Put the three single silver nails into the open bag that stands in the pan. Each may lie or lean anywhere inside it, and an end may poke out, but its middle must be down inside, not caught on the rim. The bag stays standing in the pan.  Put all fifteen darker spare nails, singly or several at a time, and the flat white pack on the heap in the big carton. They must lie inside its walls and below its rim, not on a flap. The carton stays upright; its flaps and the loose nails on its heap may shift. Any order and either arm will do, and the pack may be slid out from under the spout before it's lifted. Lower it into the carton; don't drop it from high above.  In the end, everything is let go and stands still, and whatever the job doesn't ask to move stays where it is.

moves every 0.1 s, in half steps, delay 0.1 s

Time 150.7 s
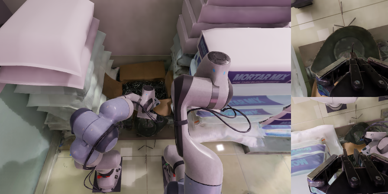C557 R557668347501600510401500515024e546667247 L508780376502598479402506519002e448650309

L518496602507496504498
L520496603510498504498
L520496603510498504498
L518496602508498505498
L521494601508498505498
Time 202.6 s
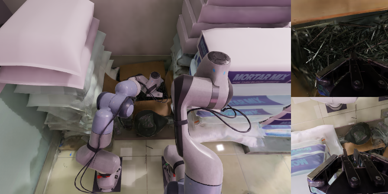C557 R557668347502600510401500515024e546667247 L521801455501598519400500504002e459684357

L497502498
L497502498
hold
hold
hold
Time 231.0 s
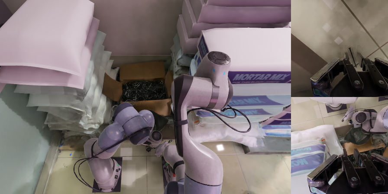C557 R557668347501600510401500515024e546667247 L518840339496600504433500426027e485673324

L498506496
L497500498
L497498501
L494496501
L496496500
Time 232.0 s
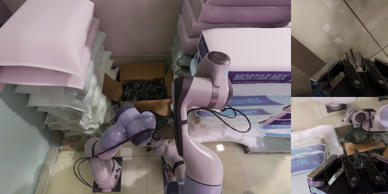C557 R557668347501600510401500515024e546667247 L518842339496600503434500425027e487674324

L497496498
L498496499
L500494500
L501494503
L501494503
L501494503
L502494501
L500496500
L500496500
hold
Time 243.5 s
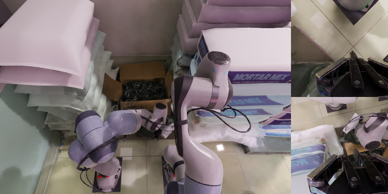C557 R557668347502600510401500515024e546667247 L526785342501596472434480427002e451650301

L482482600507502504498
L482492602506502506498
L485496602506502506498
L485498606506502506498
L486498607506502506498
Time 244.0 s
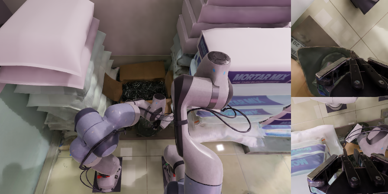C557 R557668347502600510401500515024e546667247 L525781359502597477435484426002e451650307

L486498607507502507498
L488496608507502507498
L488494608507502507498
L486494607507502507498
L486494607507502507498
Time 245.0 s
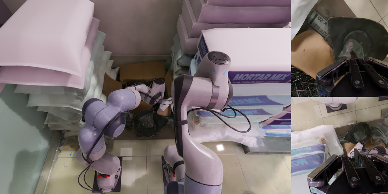C557 R557668347502600510401500515024e546667247 L524779396500599487435491425002e454657325

L486492612508502505498
L486492612508502505498
L484492611508502505498
L484492611507502507498
L485492614507504507498
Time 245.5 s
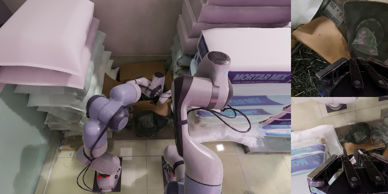C557 R557668347502600510401500515024e546667247 L524779414500600493435494424002e456662334

L486492612510504506498
L486496615510504506498
L486498615510504506498
L486500612508504505498
L488516608507504507498
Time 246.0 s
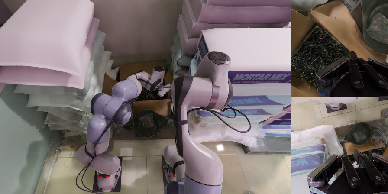C557 R557668347502600510401500515024e546667247 L523778432499600499435498424002e459669342

L487530606507502507498
L488538597507502507498
L490554583506502506498
L491560570504504505498
L490556560504504505498
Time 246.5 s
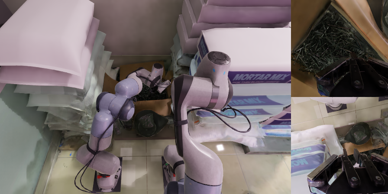C557 R557668347502600510401500515024e546667247 L522786447498600501435500424002e461678351

L492550550504504505498
L492540542505504503498
L492530535505504503498
L490522531507502504498
L489512529507502504498
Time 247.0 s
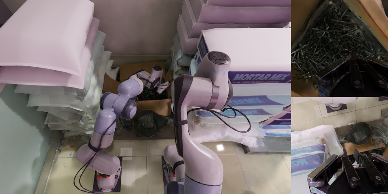C557 R557668347502600510401500515024e546667247 L523797451498600501435499424002e463686357

L488508526507502504498
L489506524507502504498
L488508523504502505498
L488510523504502505498
L487512525505502503498
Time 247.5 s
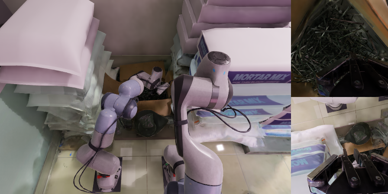C557 R557668347502600510401500515024e546667247 L523800452497600501434499425002e464688358

L487508525505502503498
L487502525507502504498
L488496523507502504498
L488492523507502504498
L489492521505502503498
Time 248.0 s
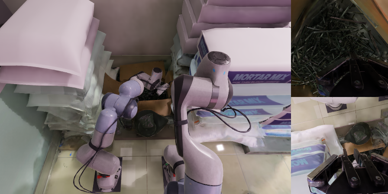C557 R557668347502600510401500515024e546667247 L523802452498600501434499425002e464690359

L487492520504502505498
L489492517
L492496512
L495500504
hold
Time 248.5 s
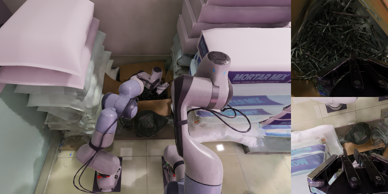C557 R557668347502600510401500515024e546667247 L521801455496600504433500425002e464690359

hold
hold
hold
hold
hold
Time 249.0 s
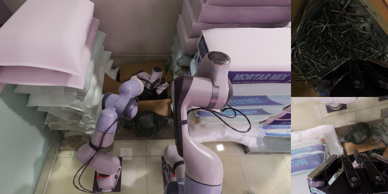C557 R557668347502600510401500515024e546667247 L521801455495600503434499425002e464691359

L501498498501500498516
L501498498501500498516
L501498498501500498516
hold
hold
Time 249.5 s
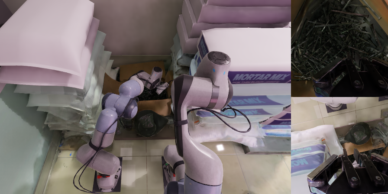C557 R557668347502600510401500515024e546667247 L521801455495600503434499425018e464691359

hold
hold
hold
hold
L498500496
L496500495
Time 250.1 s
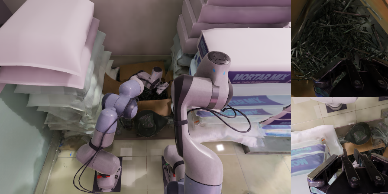C557 R557668347502600510401500515024e546667247 L521801455496600504434500425018e464691359

L496500495
L498498496
L499462494
L500426493
L504392474
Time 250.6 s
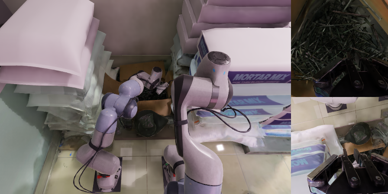C557 R557668347502600510401500515024e546667247 L522800455496600504434501425018e464689358

L507374455
L510396440496512502481
L512426432496524502481
L512462429494538501483
L511486431494548501500
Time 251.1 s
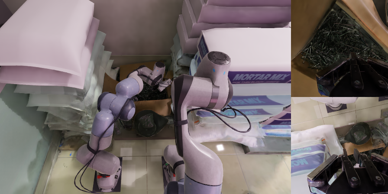C557 R557668347502600510401500515024e546667247 L525781449497600506428502430000e462679352

L512500436497552501500
L513504442498554499500
L512506444500556500500
L512506444501556498500
L514506445501556498500
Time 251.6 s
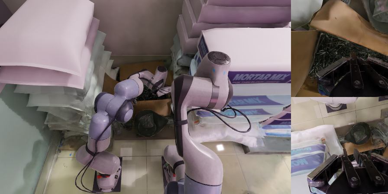C557 R557668347502600510401500515024e546667247 L529781437498600505410500457000e460673346

L513508446501556498500
L513508446500556500500
L512506448500554500500
L513506449501554498500
L515506450501554498500
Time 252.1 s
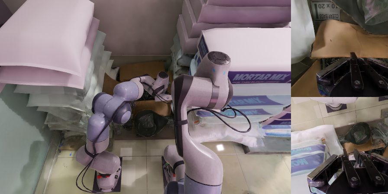C557 R557668347502600510401500515024e546667247 L533784426501600505400501491000e458669343

L512506451501554498500
L512506451501554498500
L514504452501556498500
L514504452501556498500
L515504455501554498500
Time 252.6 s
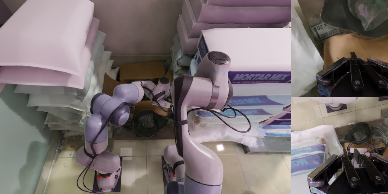C557 R557668347502600510401500515024e546667247 L537786415503600504404502527000e457666340

L515504455501554498500
L515504455501554498500
L515504455501554498500
L516504456501554498500
L515504458501554498500
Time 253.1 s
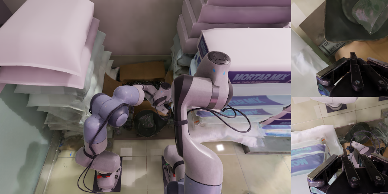C557 R557668347502600510401500515024e546667247 L541789404505600502419503558000e456665339

L517504459501554498500
L517504459499554497500
L519506460499554497500
L520508461499554497500
L522510462501554498500
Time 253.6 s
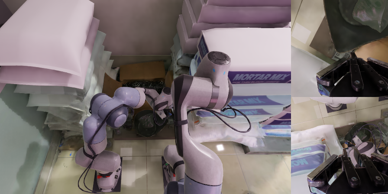C557 R557668347502600510401500515024e546667247 L545791393506600499444504583000e456665338

L524514463499554497500
L528518463499554497500
L530522464498554496500
L540534459498540496500
L549546453496526495500
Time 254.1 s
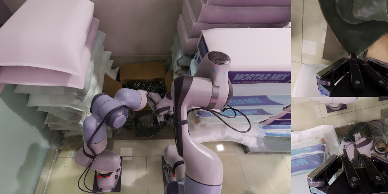C557 R557668347502600510401500515024e546667247 L548793383504600498476503597000e457665338

L551550454496516495500
L557560456495510497500e546536525
L559568459e554544527
L559572467
L554578478
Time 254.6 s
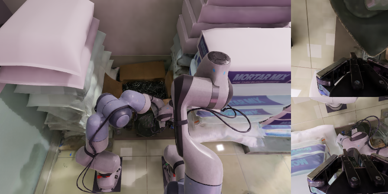C557 R557668347502600510401500515024e546667247 L554802372505600496487505599000e462668340

L550578492
L543574504
L537564512498494499500
L533556516498494499500
L529546518
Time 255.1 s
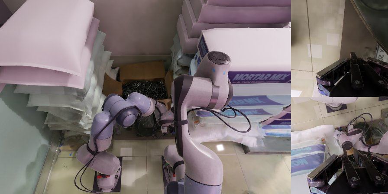C557 R557668347502600510401500515024e546667247 L558814367505600495488505599000e468674344

L525540521
L525536521
L523534519
L523532519
L521532518
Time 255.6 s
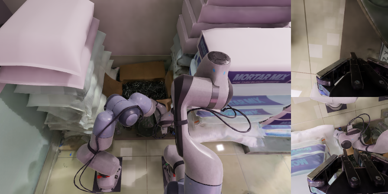C557 R557668347502600510401500515024e546667247 L559819367505600495487506599000e470678346

L521532518
L521528518
L521522518
L521518518
L521516518
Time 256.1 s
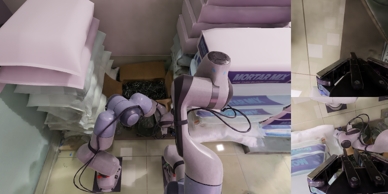C557 R557668347502600510401500515024e546667247 L559821367505600494487506599000e472679347

L519516519
L519516519
L516514515
L513512509
L507508504
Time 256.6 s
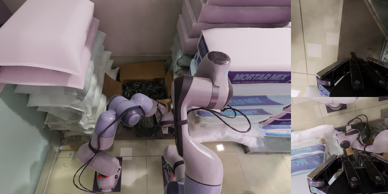C557 R557668347502600510401500515024e546667247 L561822369506600495486506599000e473681347

hold
L497496501
L494494501
L496494500
L494494498
L494494498
L496494517
L500496533
L502496549
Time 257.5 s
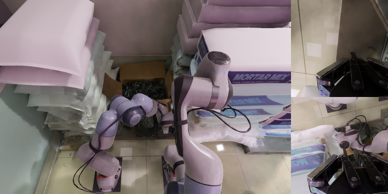C557 R557668347502600510401500515024e546667247 L563823370506600495485506599000e474683348

L505500560
L502504563
L502510563
L501514562495504497500
L500516559495504497500
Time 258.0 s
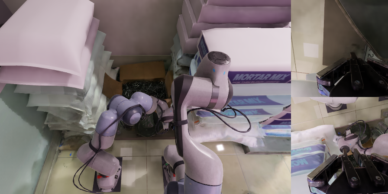C557 R557668347502600510401500515024e546667247 L562821381504600498484503599000e473684350

L498516558495504497500
L497514557495504497500
L494512553495504497500
L495512549494504498500
L497512538494504498500
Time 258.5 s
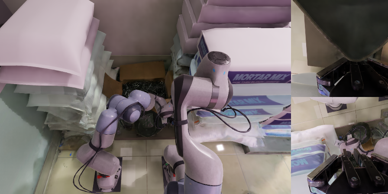C557 R557668347502600510401500515024e546667247 L560822392504600498484502599000e471687353

L500512531493504496500
L501512524493504496500
L500512519493504496500
L501512513492502497500
L503512507492502497500
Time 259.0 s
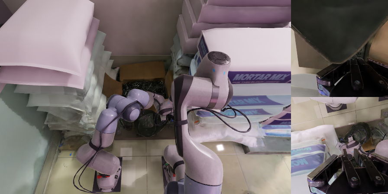C557 R557668347502600510401500515024e546667247 L558823399504600498484502599000e470689355

L505514503493504496500
L506516502493504496500
L506516499493504496500
L506516499493502496500
L506516499493502496500
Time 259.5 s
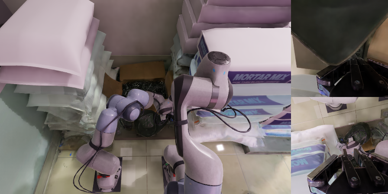C557 R557668347502600510401500515024e546667247 L558824399504600498484503599000e470690356

L507514500495502497500
L507514500495504497500
L507514500495504497500
L507516500495504497500
L507516500495504497500
